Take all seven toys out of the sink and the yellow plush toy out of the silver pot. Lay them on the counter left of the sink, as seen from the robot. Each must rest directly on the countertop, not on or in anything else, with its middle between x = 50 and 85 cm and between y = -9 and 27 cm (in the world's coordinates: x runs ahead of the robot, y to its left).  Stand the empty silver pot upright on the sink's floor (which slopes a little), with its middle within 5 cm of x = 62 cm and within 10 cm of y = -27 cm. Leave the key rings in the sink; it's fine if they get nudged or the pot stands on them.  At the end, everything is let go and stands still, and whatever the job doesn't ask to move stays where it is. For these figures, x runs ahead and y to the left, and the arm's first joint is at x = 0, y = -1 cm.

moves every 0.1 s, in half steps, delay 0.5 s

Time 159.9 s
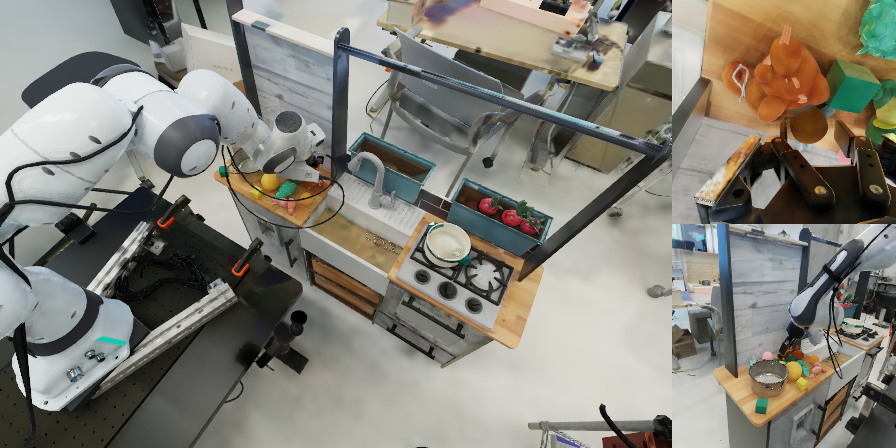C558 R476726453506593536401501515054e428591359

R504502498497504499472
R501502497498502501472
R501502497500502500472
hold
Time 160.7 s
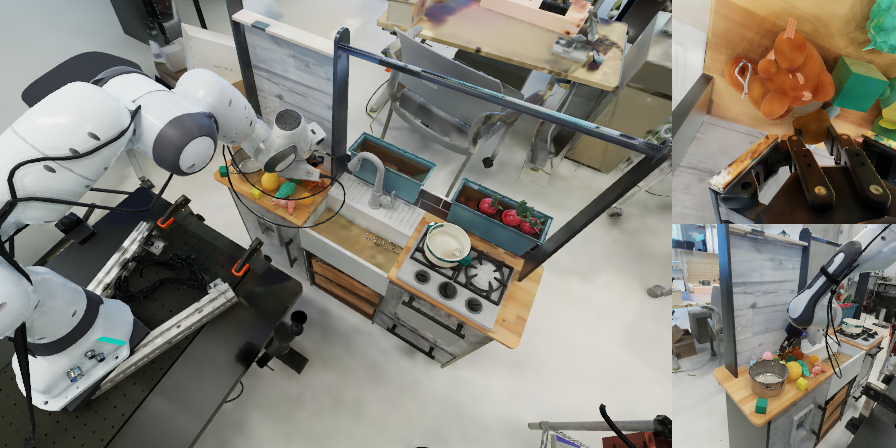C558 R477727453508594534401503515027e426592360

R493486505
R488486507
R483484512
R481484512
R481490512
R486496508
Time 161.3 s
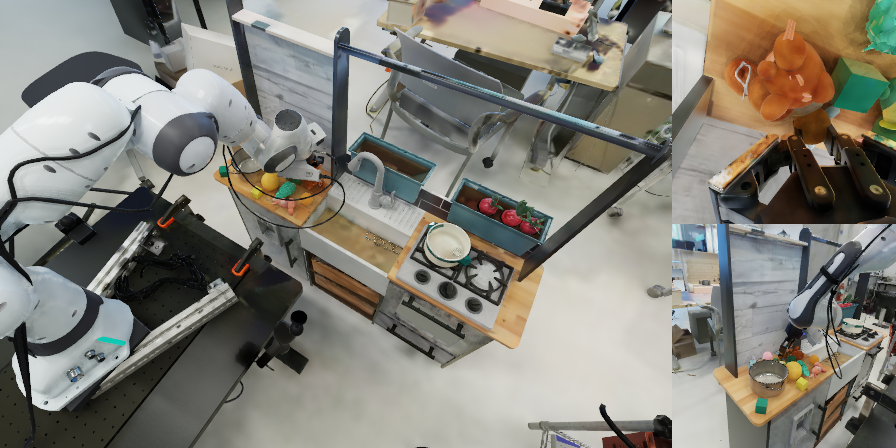C558 R477727453508594534401503515027e426592360

R491498504
R494498502
R498500501
R498500501499500498528
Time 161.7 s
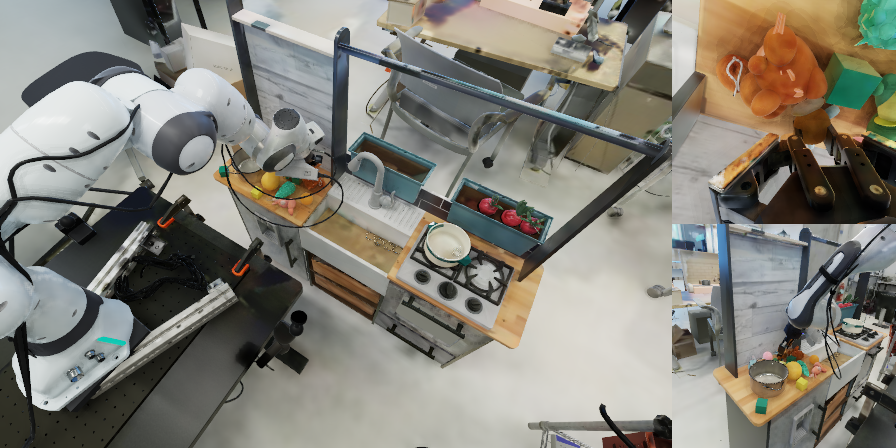C558 R475727454507594534401502515027e426592361

R498500501499500498528
R498500501499500498528
R498498501499500498519
R499498503499500498510
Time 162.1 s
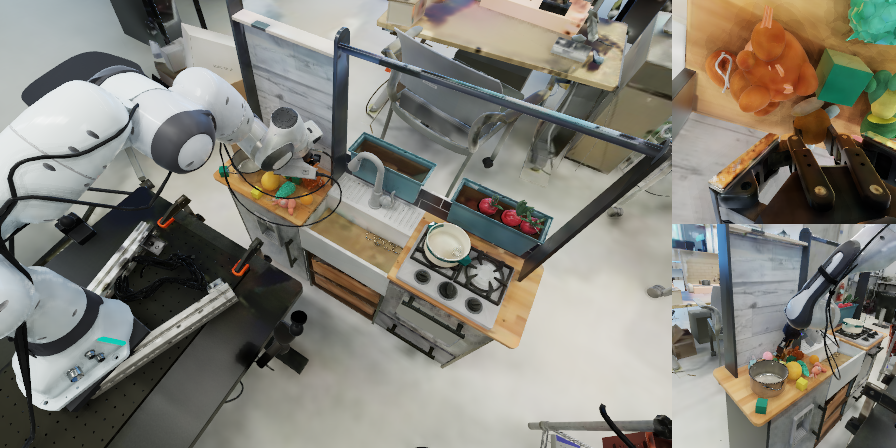C558 R474727455507594534401502515027e425592361

hold
hold
hold
hold
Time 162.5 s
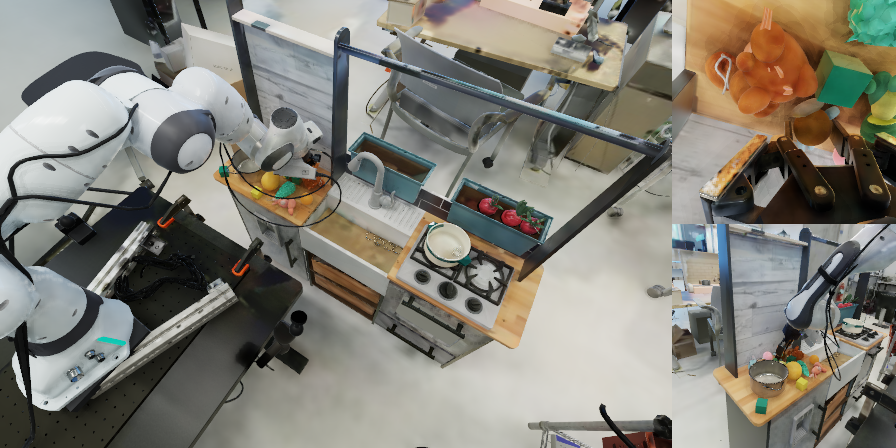C558 R474727455508594534401502515050e425592362

hold
hold
hold
hold
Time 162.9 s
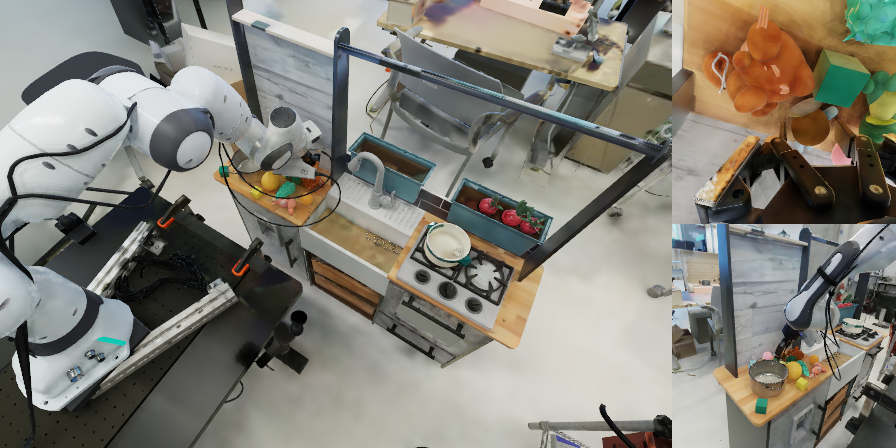C558 R474727455508594533401503515055e424591362

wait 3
R494470492
R491440484
R473402477
R454372469495502504500
R425360467492504508492
R403360465489506509492
R388390461484508509486
R382418457482508510492
R386442457484510509495
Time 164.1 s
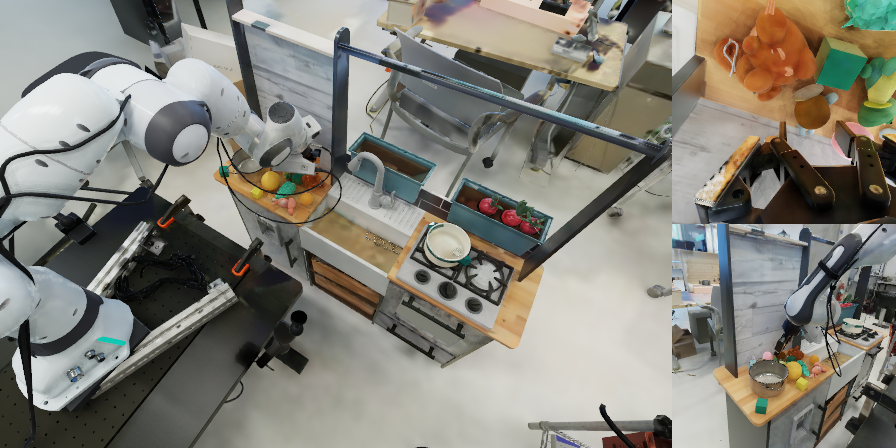C558 R474718456510593535401504516055e423584362

R389466458484510509495
R392482461484510509495
R393490463486510508500
R393492468486510508500
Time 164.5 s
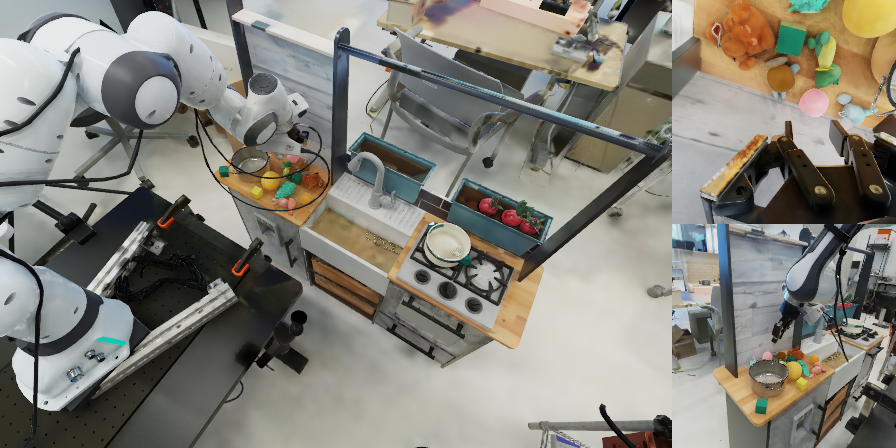C558 R464702457509594533402503518041e417568361

R392492470487510510500
R392492472487510510500
R395490473489508509500
R401490473490508507500
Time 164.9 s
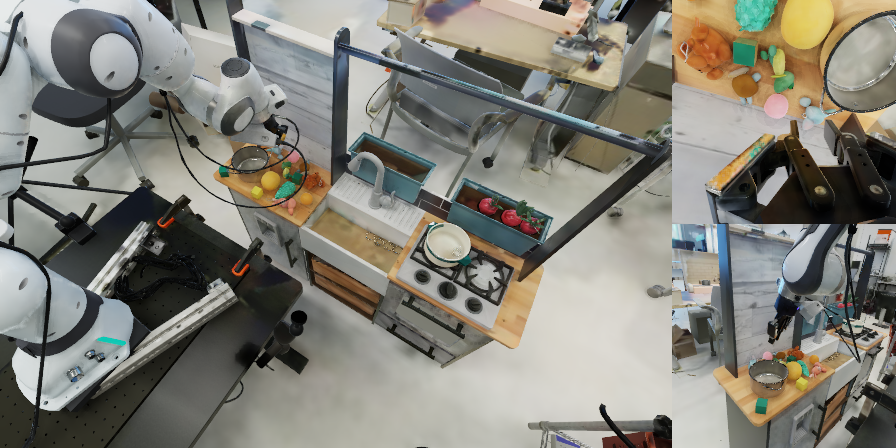C558 R448697456509596527402503522033e406559363

R409490471490508507500
R424492469490506507500
R440500471492506506500
R454506474492504506500
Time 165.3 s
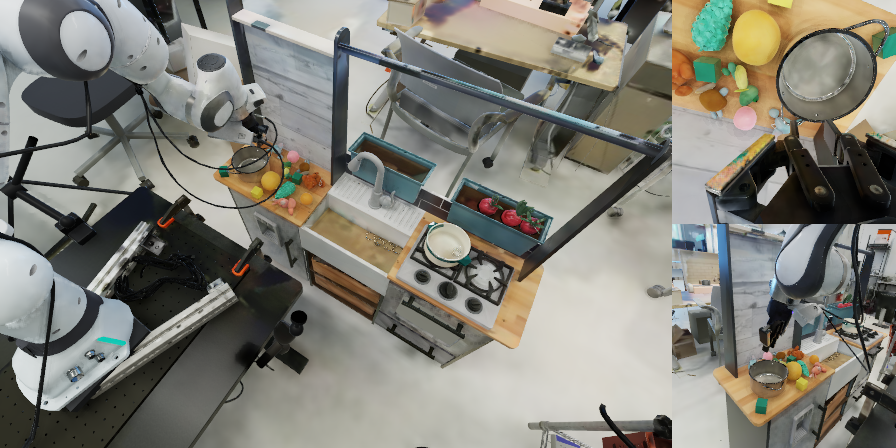C558 R433697455508597522403502525033e397557365

R466510476493504505500
R471512478494504507500
R474514481496502506500
R477516482496502506500
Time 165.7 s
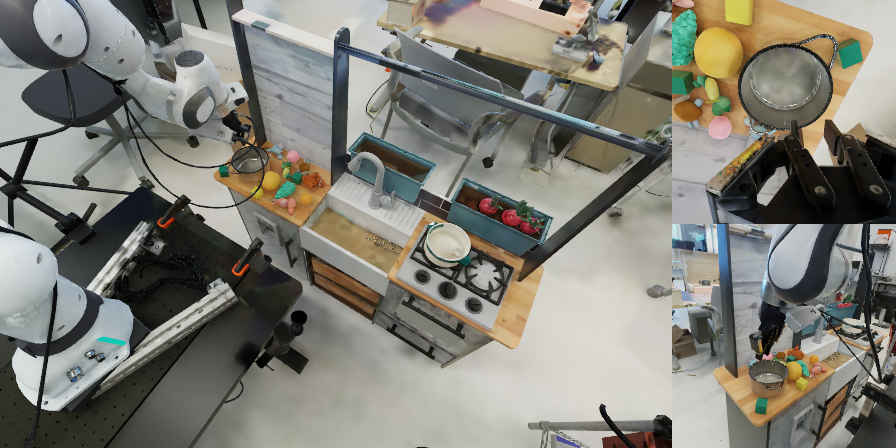C558 R420697455508598520404502528033e390555366

R476518484495502504500
R473520488495502504500
R475520487495502504500
R482516488495502504500
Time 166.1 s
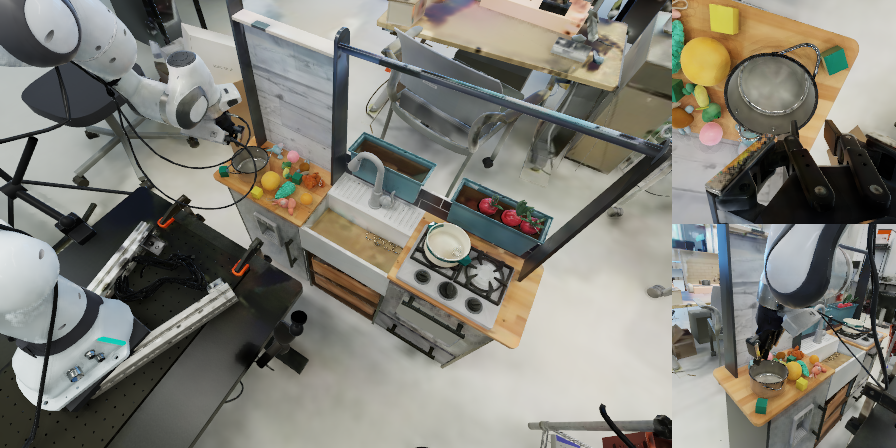C558 R416698455507598519404502529033e387555366

R489512489
R493510490
R493510490
R493510490
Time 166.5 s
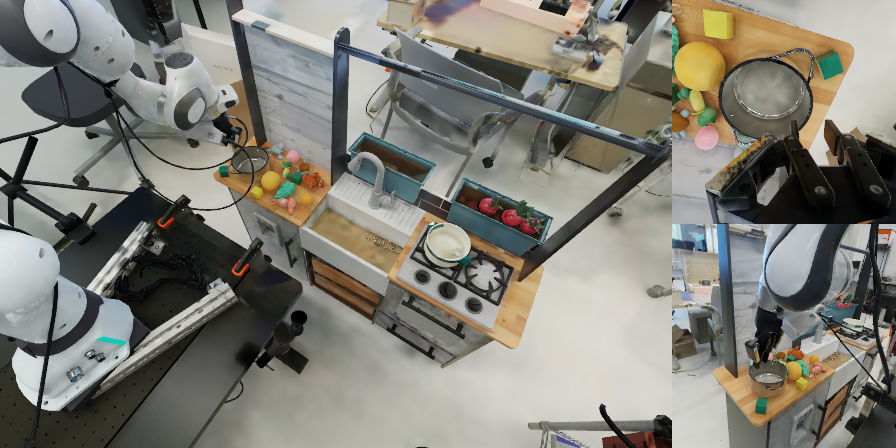C558 R413700454507598518404502529033e386555367

R494508492
R495506493
R497502497
hold
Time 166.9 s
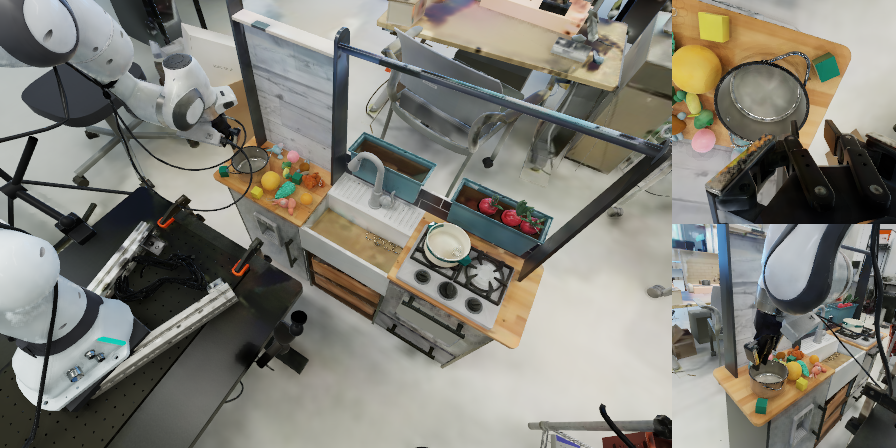C558 R413700454507598517404501529033e385555367

hold
hold
hold
hold
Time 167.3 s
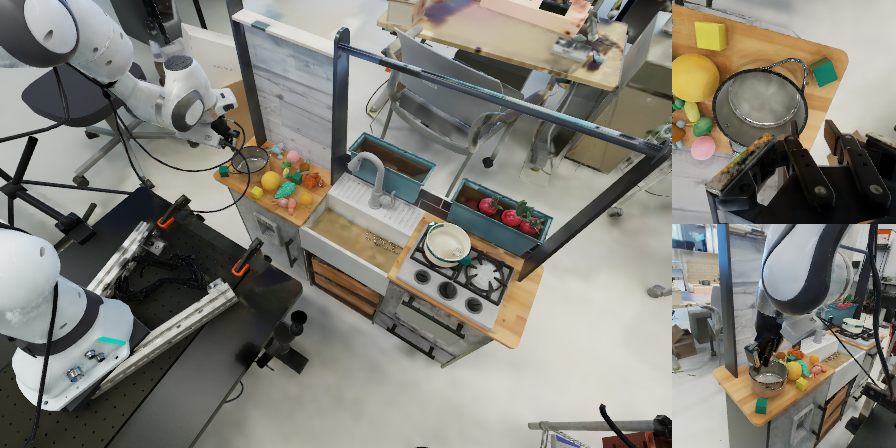C558 R412701453506599516405500531033e385556367

hold
hold
R501528506
R500558511
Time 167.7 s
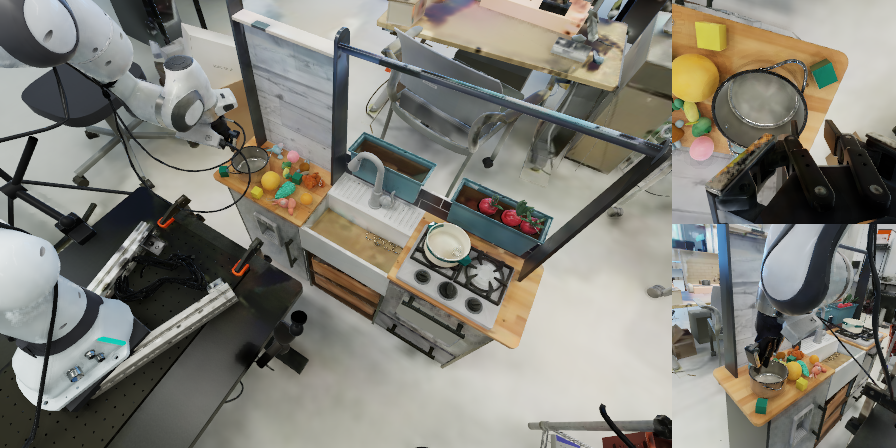C558 R412701453505599516405501530033e385556367

R500580515
R502592519
R503584523
R502572525507502501500
R502554525507502501500
R501540523507502501500
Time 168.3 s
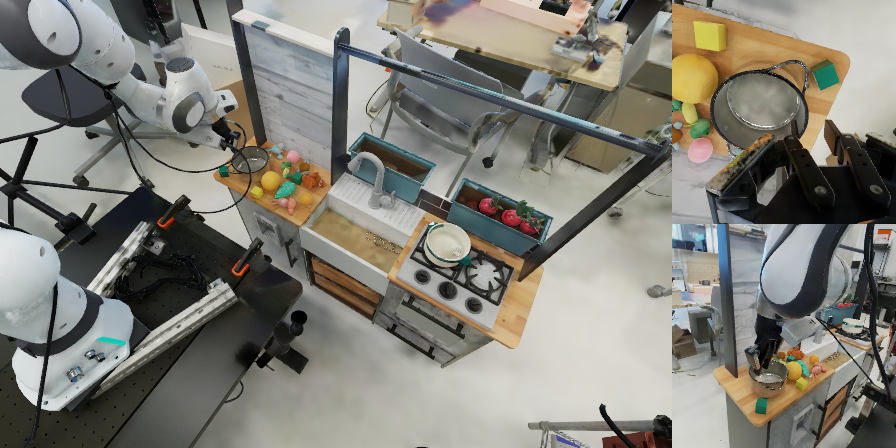C558 R412704453505599515404501529033e385558368

R502524521507502501500
R502514519507502501500
R500508515507502501466
R499504513505502502466
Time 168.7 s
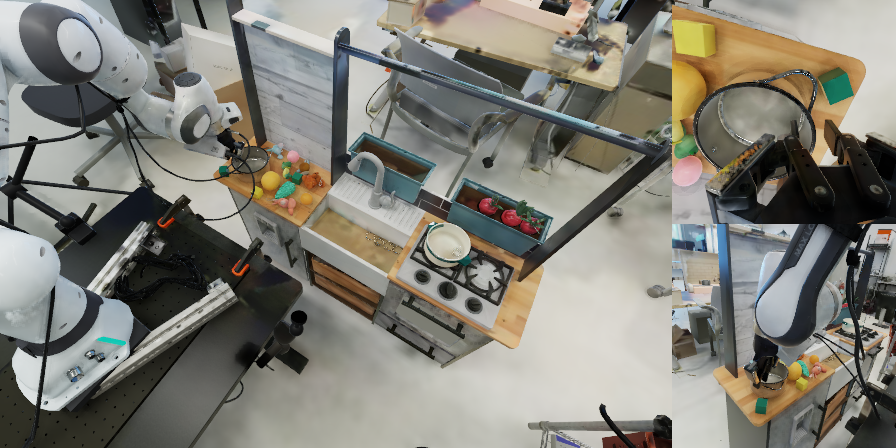C558 R412717453506599513404502529033e385567372

R498504512505502502470
R499504509505502502480
R499504507505502502490
R497506503503500503493
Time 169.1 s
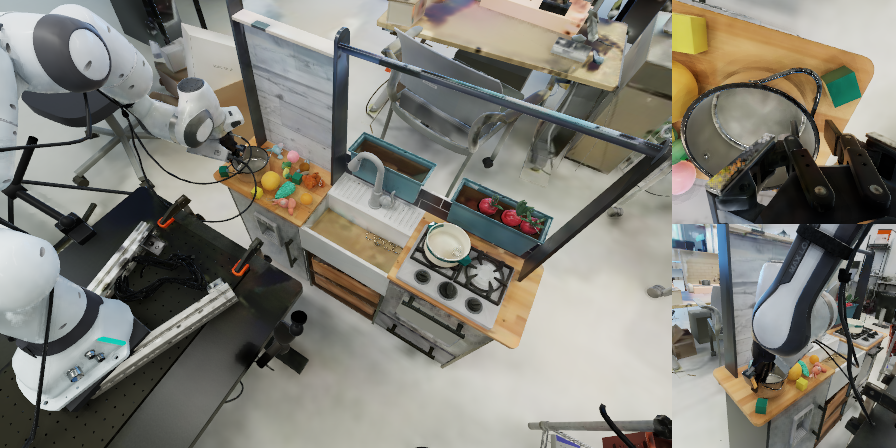C558 R412719454506599514404502529031e385571374

R496506502503500501493
R496508500503500501493
R496508500
R497508499
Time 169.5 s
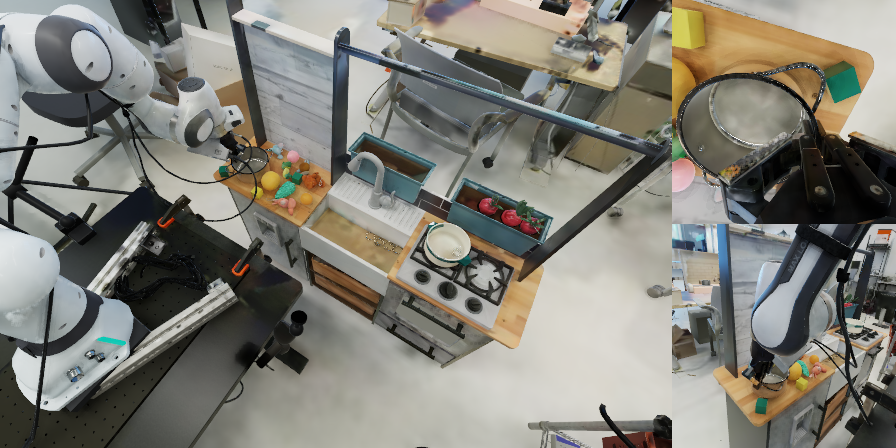C558 R413719456506599515404501530007e386571374

R497508497
R497508497
R497482497
R497458497
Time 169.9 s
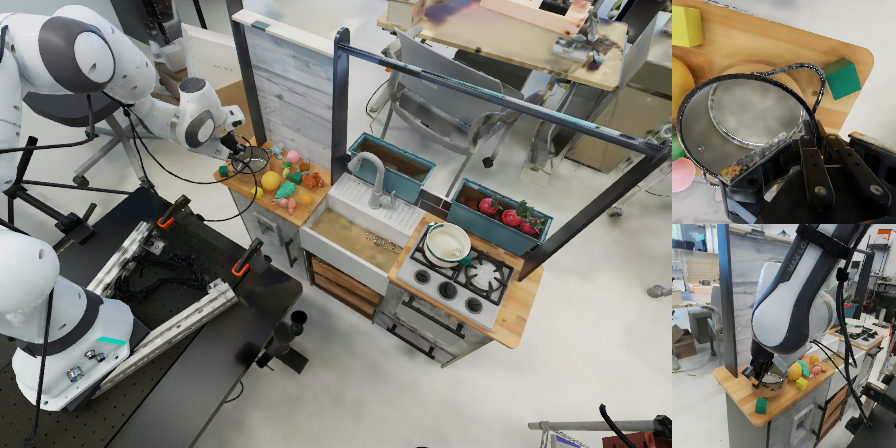C558 R413719456505599516405500530007e387571373

R496424495
R497390493
R495398489
R496418480
R495444472493498499493
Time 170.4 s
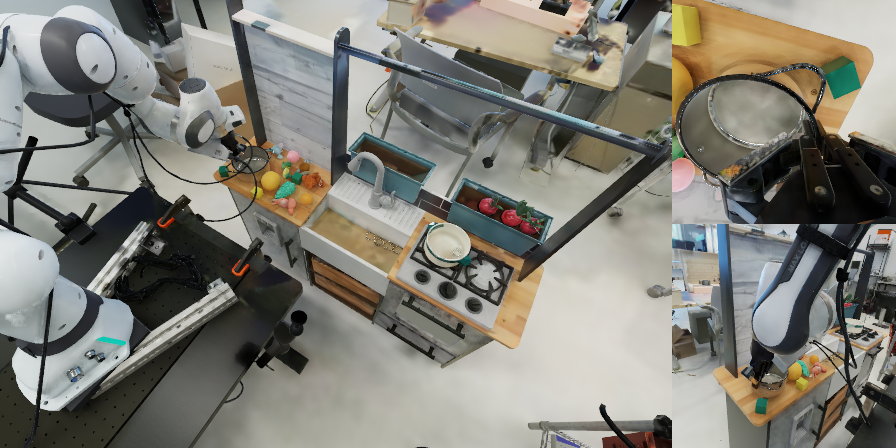C558 R413719457505598517405500531007e387571373

R496464469491498499493
R496472471491498499493
R498472475493498499493
R501472482
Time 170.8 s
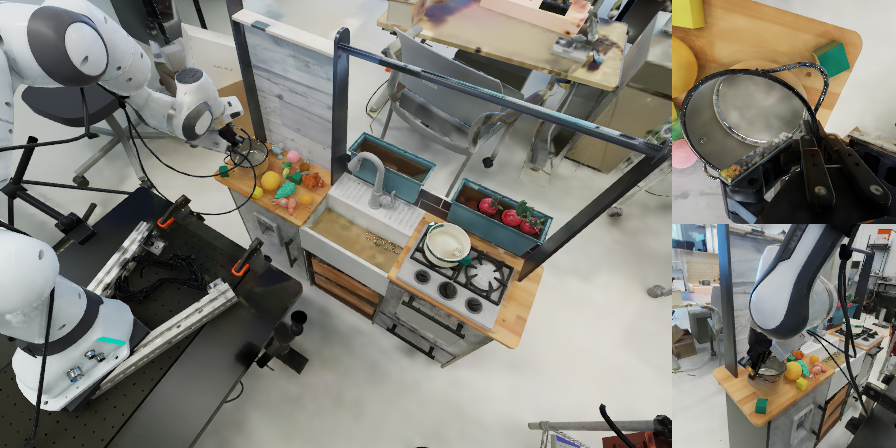C558 R413710460505598520405499531007e387566372

R503476488
R503484492
R503496497
hold
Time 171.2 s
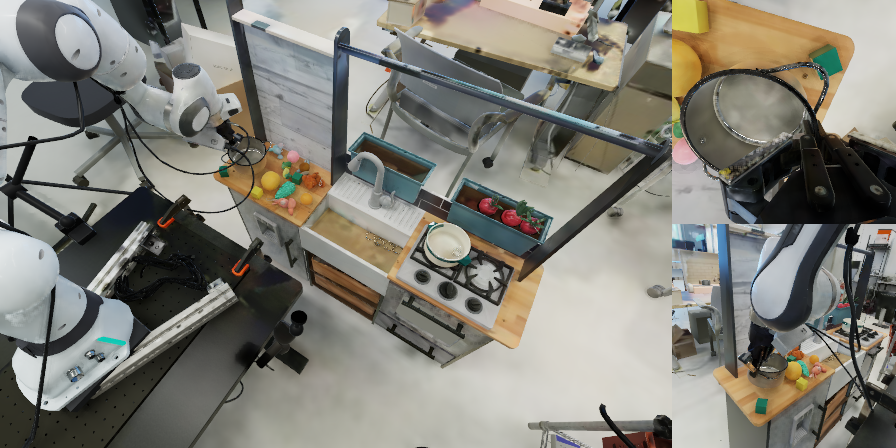C558 R412708457504598518405499530007e387562370

R501508502
R502508504
R502506506
R501506506
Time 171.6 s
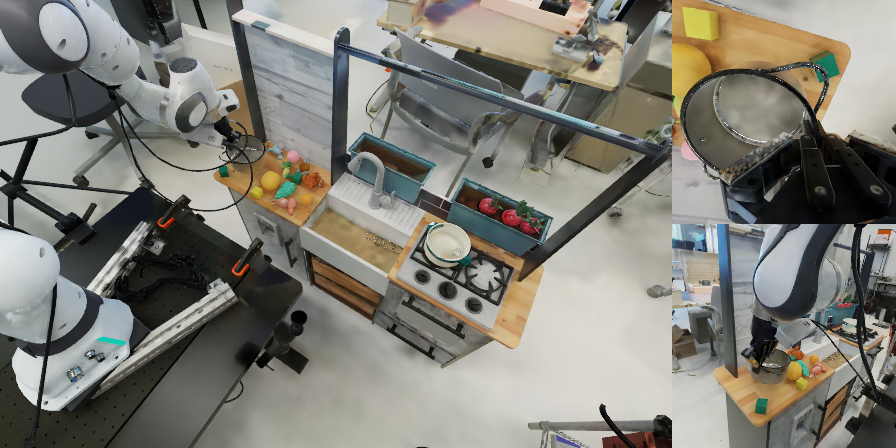C558 R412704456505599517405500530007e386559369

R501506506
R502506506
R502506506
R503504507
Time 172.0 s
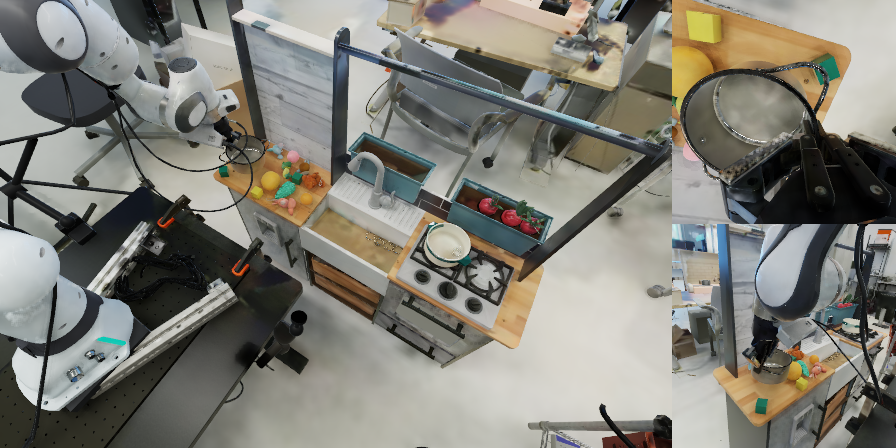C558 R412704455505599516404500529007e386559369

R501504508
R501502508
R501502508
R502502506
R502500504
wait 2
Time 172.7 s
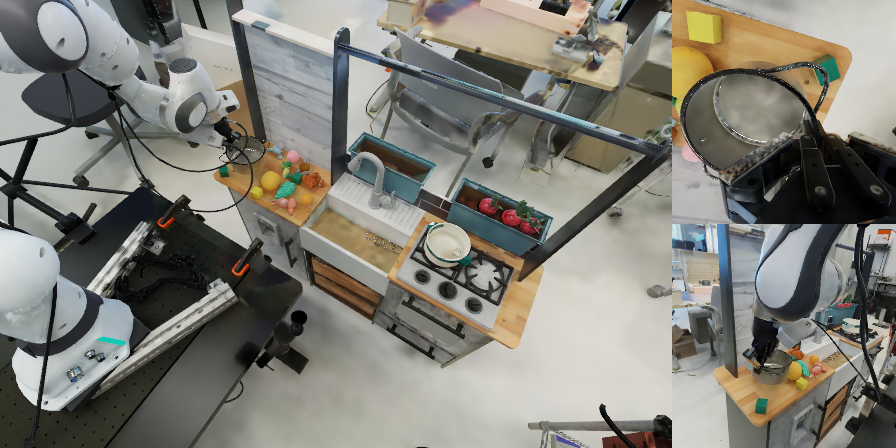C558 R412704455505599516404500529007e386559369

hold
hold
R507470491498502501493
R514440481
